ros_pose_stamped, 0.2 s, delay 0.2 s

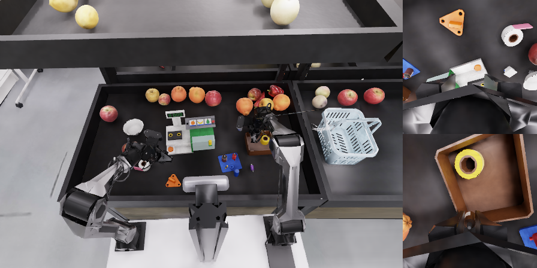R 479 -270 82, 19 -1 -98, -94 28 -18, 16. L 304 180 202, 38 -15 -91, 35 94 -1, 49. Camera -160 -4 1084, 54 0 -84, -3 -100 -2
right_pose: {position: {x: 0.4794, y: -0.2696, z: 0.0815}, orientation: {x: -0.597, y: 0.796, z: -0.061, w: 0.074}}
right_gripper: {position: 0.0155}
left_pose: {position: {x: 0.3035, y: 0.1804, z: 0.2024}, orientation: {x: 0.170, y: 0.963, z: -0.043, w: 0.203}}
left_gripper: {position: 0.0487}

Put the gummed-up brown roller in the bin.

right_pose: {position: {x: 0.4772, y: -0.2702, z: 0.0577}, orientation: {x: -0.598, y: 0.796, z: -0.060, w: 0.072}}
right_gripper: {position: 0.0000}
left_pose: {position: {x: 0.3038, y: 0.1805, z: 0.2025}, orientation: {x: 0.170, y: 0.963, z: -0.043, w: 0.203}}
left_gripper: {position: 0.0486}
